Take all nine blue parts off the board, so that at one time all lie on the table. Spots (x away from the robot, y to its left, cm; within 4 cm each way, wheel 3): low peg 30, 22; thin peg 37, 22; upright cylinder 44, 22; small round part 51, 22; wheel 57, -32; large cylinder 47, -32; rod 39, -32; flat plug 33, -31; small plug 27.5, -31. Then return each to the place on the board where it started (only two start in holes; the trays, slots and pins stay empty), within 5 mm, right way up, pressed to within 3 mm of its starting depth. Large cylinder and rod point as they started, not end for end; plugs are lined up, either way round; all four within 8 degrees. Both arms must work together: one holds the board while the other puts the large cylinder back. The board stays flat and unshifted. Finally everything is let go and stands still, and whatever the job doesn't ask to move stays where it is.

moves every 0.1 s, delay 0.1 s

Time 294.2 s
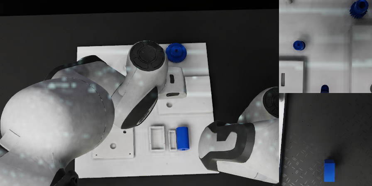C571 R571737293502600497599498513027e558589240 L508735322501600502600499505011e461604251

R500492492504500502500 L538494512
R498493494504500502500 L542493514
R497493494503500502500 L535493511
R497493494503501502500 L533494511
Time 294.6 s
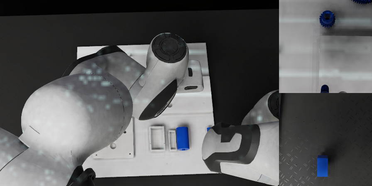C571 R573737292502600498599498513027e559589239 L518735325500600502600499505011e466607253

R497493495503501502500 L529495510
R498494496502501502500 L527494510
R498496498 L524494509
L521493507
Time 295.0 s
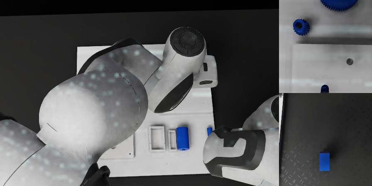C571 R572735291501600500599499512027e560588236 L527735328500600502600500505011e469611255

L517496505
R500503501 L513498504
R501503501 L511499503
R501503501 L510500503
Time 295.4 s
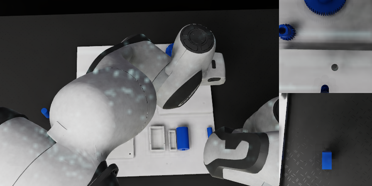C571 R572734291500600501599500512027e561588235 L531735330500600502600500505011e471614257

R502503501 L510499503
R502503501 L510498502
R502503501 L508496502
R502503501 L506494501
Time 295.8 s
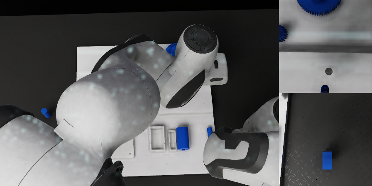C571 R572734291500600501599500512027e561588235 L533738331500600502600500505011e473616258

R502503501 L504492500
R502503501 L503491500
R502503501 L502491500
R501502501 L502492500
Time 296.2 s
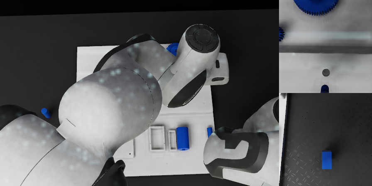C571 R572734291500600501599500512027e561588235 L534738331500600501600500505011e473617258

R501502502 L501494499
L500496499
L498497499
L497498499
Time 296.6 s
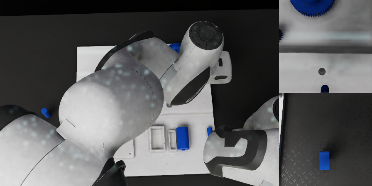C571 R572735291500600500599500512027e560588236 L535737331500600500600500505011e473617258

L497498500
R498499500 L498498499
L498498498
L499498498
